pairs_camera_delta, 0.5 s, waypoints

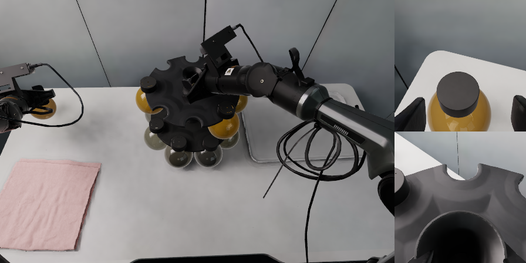R -10 -128 605, -60 -18 78, 70 -59 41, 37. L -488 -107 718, -31 -36 88, 93 -30 21, 63. Camera 687, 2 -55 -84

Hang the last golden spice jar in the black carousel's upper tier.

R: position x=+0 y=+0 z=+0 rotation rx=-0.1 ry=+0.0 rz=+0.1 grip=-2 | L: position x=-8 y=+3 z=+0 rotation rx=-0.5 ry=-0.4 rz=-0.5 grip=+1
